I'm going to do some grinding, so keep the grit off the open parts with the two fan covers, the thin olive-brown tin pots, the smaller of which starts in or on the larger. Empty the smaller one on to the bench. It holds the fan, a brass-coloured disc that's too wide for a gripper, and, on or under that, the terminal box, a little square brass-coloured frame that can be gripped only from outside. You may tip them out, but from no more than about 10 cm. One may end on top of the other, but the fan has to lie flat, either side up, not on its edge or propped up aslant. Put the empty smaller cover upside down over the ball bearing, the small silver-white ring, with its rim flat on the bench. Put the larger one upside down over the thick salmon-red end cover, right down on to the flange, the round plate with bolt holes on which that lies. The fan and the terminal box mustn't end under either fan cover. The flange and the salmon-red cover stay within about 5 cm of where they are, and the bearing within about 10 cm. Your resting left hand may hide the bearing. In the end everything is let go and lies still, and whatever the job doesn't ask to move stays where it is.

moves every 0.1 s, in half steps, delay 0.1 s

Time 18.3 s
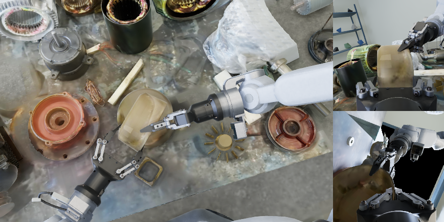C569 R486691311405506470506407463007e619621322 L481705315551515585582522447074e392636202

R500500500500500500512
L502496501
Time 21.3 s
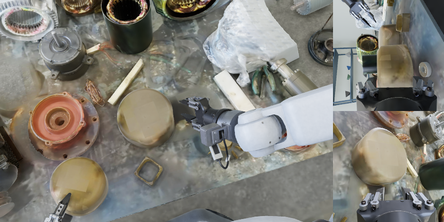C569 R512725340449571548481436574040e627625317 L440725276531526591492596475074e400626170

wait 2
L502512501
L501526503
L500546500
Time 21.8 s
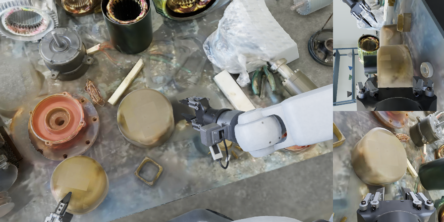C569 R512725340449571548481436574040e627625317 L441725277532525591492597476074e399627172

L498558499
L499556497495500502490
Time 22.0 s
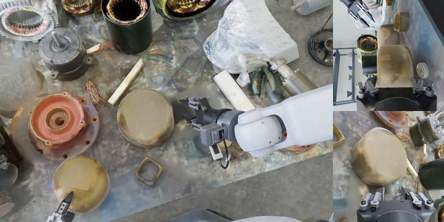C569 R512725340449571548481436574040e627625317 L441730278532525592492597476074e397630176

L500550496492500503490
L496534494485500504514
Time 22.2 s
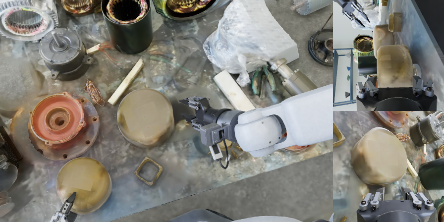C569 R512725340449571548481436574040e627625317 L441735278532527591491596475074e396632180

L497524492480500506511
L487512470484498506514
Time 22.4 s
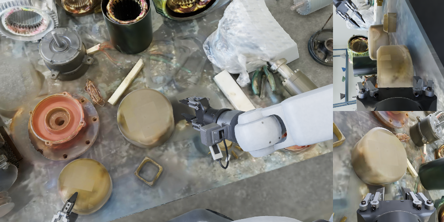C569 R512725340449571548481436574040e627625317 L441738278531532589489595470079e396632180

L482502451493498501506
L477472442493496490500
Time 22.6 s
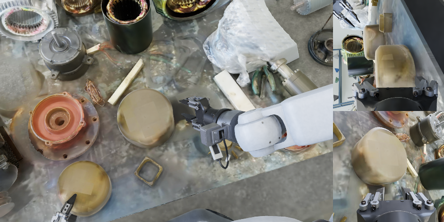C569 R512725340449571548481436574040e627625317 L440738275531536588488593466087e397629176

L480440445492492483500
L484400471493486475500
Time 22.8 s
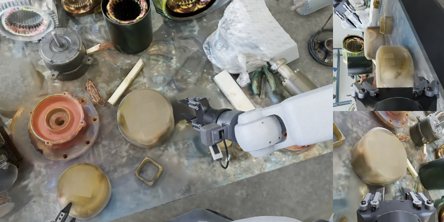C569 R512725340449571548481436574040e627625317 L438734269531537588492593464089e400625169

L497378492492486468500e570414410
L512410538486486477493e542444455
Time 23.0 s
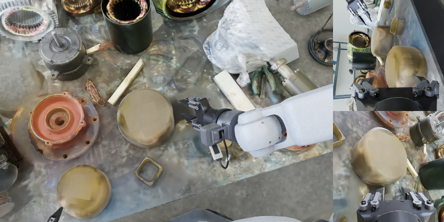C569 R512725340449571548481436574040e627625317 L437724267531536588504592461089e407618159

L529456569480490487493
L549488602479494493485
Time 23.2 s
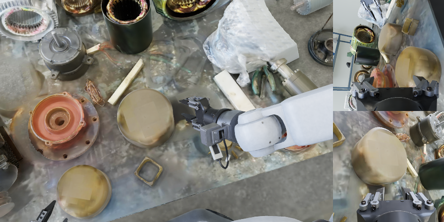C569 R512725340449571548481436574040e627625317 L437717271528540587513589456086e410613155

L551510618477496499489
L560516627476498500483
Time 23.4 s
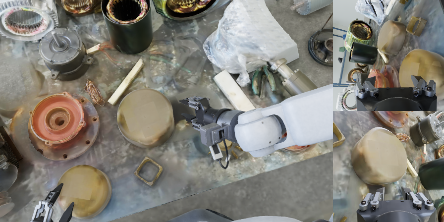C569 R512725340449571548481436574040e627625317 L441717282526547584515584449077e407616158

L558516628476496500488
L558518628477496499483
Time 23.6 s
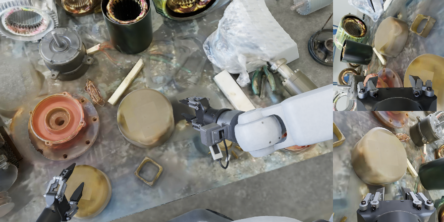C569 R512725340449571548481436574040e627625317 L446720295524555580516579441068e401624167

L556518627476496500488
L542520614478496501485
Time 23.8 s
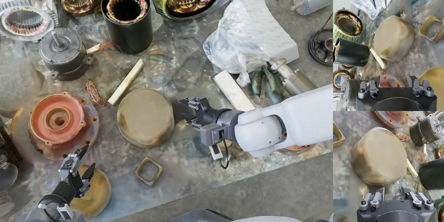C569 R512725340449571548481436574040e627625317 L452722307523561575518573435058e396632181

L538516604480496500491e487562630
L518516569485496500492e496546588
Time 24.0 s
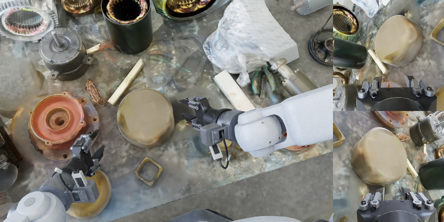C569 R512725340449571548481436574040e627625317 L457723319522567571519568430050e393638196

L513512545492498499500
L498514514493498501500
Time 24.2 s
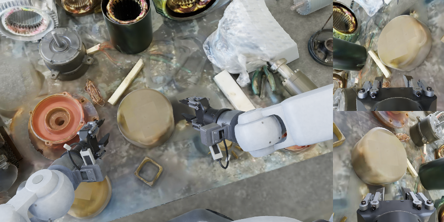C569 R512725340449571548481436574040e627625317 L459724325522569569519566427046e392642204

L498508504
L495508496
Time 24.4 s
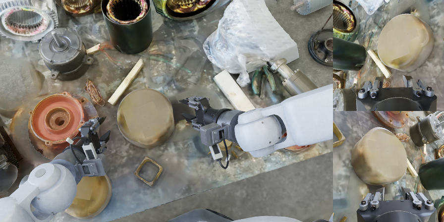C569 R512725340449571548481436574040e627625317 L460724327521570568519565427044e393643206

L498508495
L498508495
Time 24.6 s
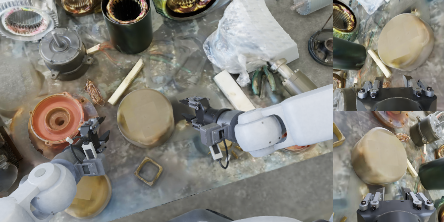C569 R512725340449571548481436574040e627625317 L460724327521571568519565426044e393643206

L498508495
L498508495
L498508495
L497508497
L499506497
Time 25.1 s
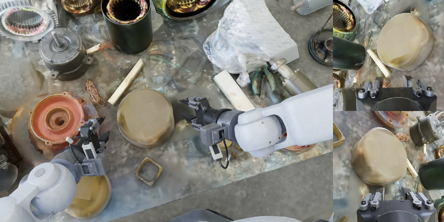C569 R512725340449571548481436574040e627625317 L459724327521571567519565426044e393643206

L499504497
hold
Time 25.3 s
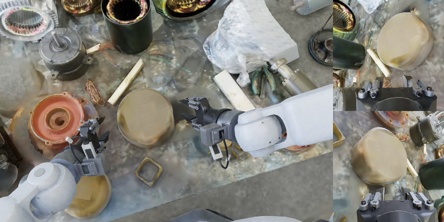C569 R512725340449571548481436574040e627625317 L459725327521571567519564426044e393643207

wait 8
R498508504 L503508503
R498518505 L503516508
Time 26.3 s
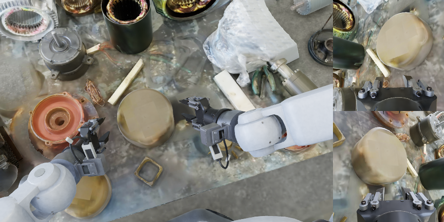C569 R512725340449571548481436574040e627625317 L459725327521571567519564426044e393643207

R493540512 L510538517
R490556518e451502533 L513556525
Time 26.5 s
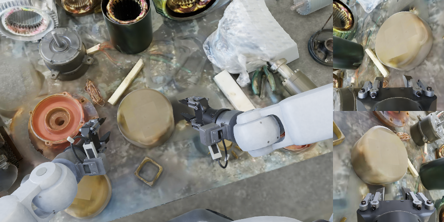C569 R512727341449571548481435574040e625626318 L460727328521571567520564426044e393644208

R486566522e439504539 L520568529
R483568523 L521568531
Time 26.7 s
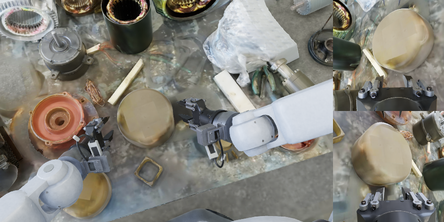C569 R510733343448571548481436574040e621627322 L461733330521571567520564426044e394648213

R473544506 L532542523
R465518491 L540518513
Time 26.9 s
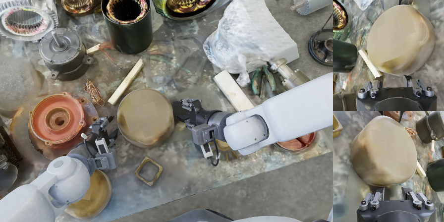C569 R508740345449571548481436574040e615629325 L464739333521571567520564426044e395651217

R467496490e451484522 L534498508
R471492487e454470519 L538492503
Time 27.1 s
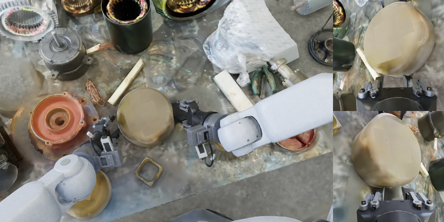C569 R507742345451572550481436574040e611630327 L464741334518572567520564426044e396653220

R473472486498494504500 L539474502502506495500
R473456486498494505500 L539456502502506495500
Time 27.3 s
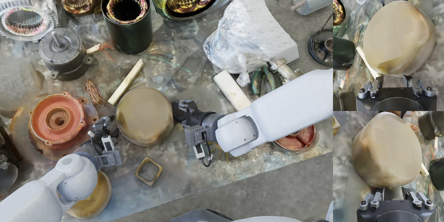C569 R507742345452572550481436574041e608627328 L463742334517572567520564426044e396653220

R468426488499494506500 L534426502502506495500
R466408487499494506500e497426492 L533406504504506495500
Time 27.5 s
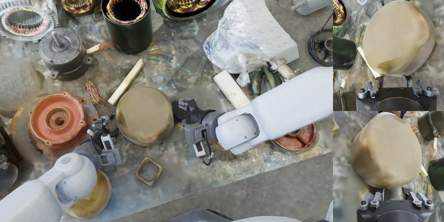C569 R507738345453573549480437575041e608624328 L463738334517573566521563425044e396652220

R436396487500490509500e472412499 L502396501506502496500e488472467
R411396485501484507500 L478396490504498495500e488468449
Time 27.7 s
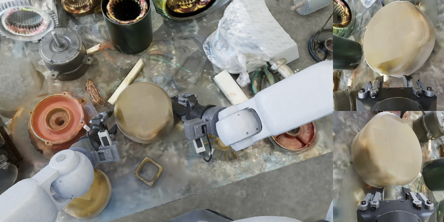C569 R506731346453573549480437575041e608617327 L462731334516573567522563426044e394649217

R386400481501478507500 L455400483504492495500
R376404483501478507500 L446402483506490496500
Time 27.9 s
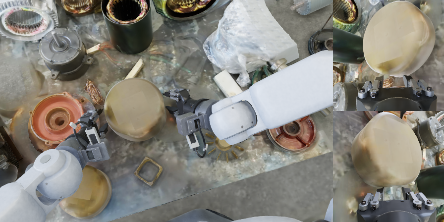C569 R498722345450573547477437574041e603610327 L455723332514573567525563426044e393645211

R366416483499476506500e409424499 L439414480505488498500
R359424484499474506500e399424497 L433422479505488498500
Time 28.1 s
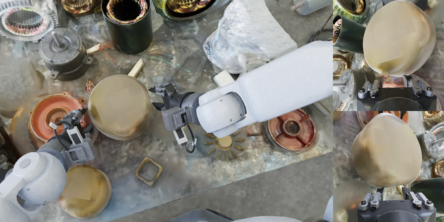C569 R488715345447573544472437572041e597604328 L446715330509573568530563428044e392641203

R351442485501468507500 L429440478505484498500
R348456484499466508500 L428454475506482496500
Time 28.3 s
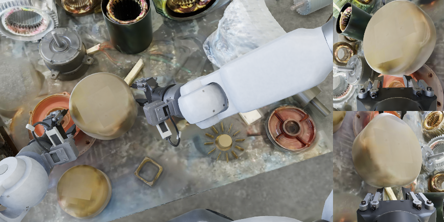C569 R476710345444573539466437570041e587597328 L435710327504573568535563431044e393637196

R349472482499466508500 L430470476505480498500
R351482481499466506500 L431480478505480498500
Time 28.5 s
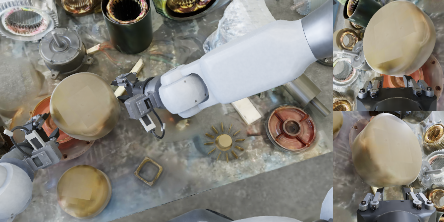C569 R463707346440573534460436566041e578596328 L424707323497573568542563435044e393634189

R373490475498472505500 L450488485505484498500
R389486473497476507500 L460488491505488498500
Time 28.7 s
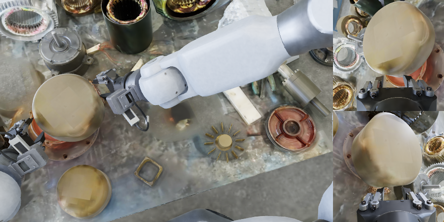C569 R452707346437573528454436562041e570597328 L415707320491573568547563439044e394633184

R421488472495480507500 L486488498503494497500
R440486472496486505500e483528508 L498488504503498497500
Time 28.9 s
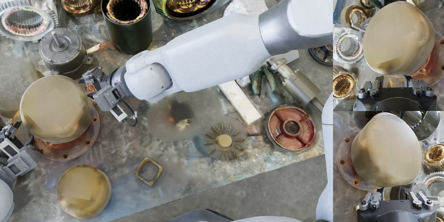C569 R444707346436572525451436559041e564598328 L409707318487572568551563442044e395632182

R461486470498490505500e499524508 L516488509
R471486467495494507500 L521488511504504500500
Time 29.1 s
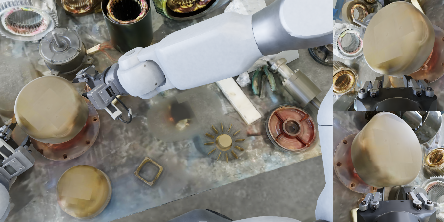C569 R441707347435573523449436558041e563600329 L407707317486573567552563443044e395631181

R479486469495494507500 L529488515504506500500
R481486470496494505500 L531488514503508497500
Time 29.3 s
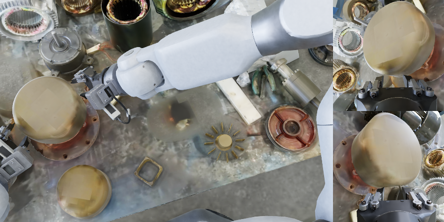C569 R440707346435572523449436558041e563601329 L406707317485572567553564444044e395631181

R482488470496494505500 L533488514503508497500
R481488470496494505500 L533488514503508497500
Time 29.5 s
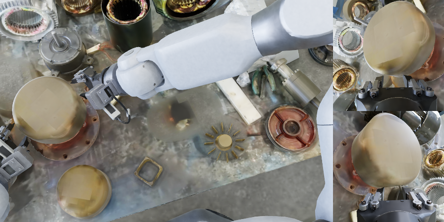C569 R440707346435572523449436558041e563601329 L406707317485572567553564443044e395631181

R480488471498494505500 L531488514505508498500
R480486471498494505500 L531488514505508498500
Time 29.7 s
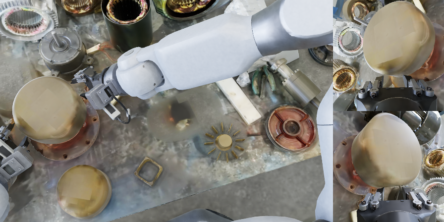C569 R440707346435572523449436558041e563601329 L406707317485572567553564443044e395631181

R481488470496494505500 L531488514503508497500
R482488470496494505500 L534490513503508497500
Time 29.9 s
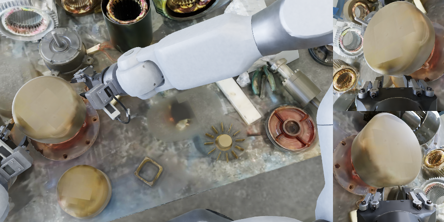C569 R440707346435572523450436558041e563601329 L406707317485572567552564444044e395631181

R481488470496494505500 L531488514503508497500
R481488470496494505500 L531488514505508498500
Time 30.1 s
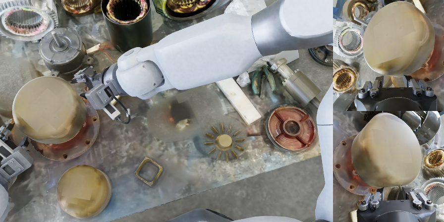C569 R440707346435572523449436558041e563601329 L406707317485572567552564443044e395631181

R481488470496494505500 L531488514505506498500
R479496469496494505500 L529498513503506497500
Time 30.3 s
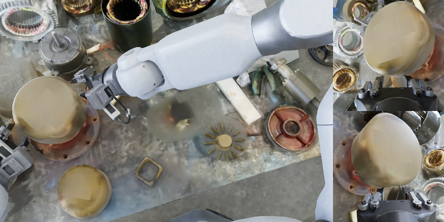C569 R440707346435572523449436558041e563601329 L406707317485572567552564444044e395631181

R477506468496494505500 L527506512503508497500
R474524469496492505500 L526524511503508497500
